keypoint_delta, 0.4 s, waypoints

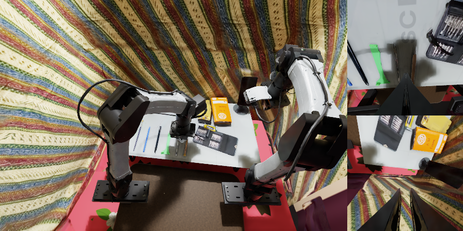R 355 523 483, 5 98 20, -12 -19 97, 21. L 38 700 441, 1 100 1, 99 -1 -15, 0. Camera 746, 0 77 64, 100 0 0

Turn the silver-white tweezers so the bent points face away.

R500500500499499504500501496 L501524501496501495496500495
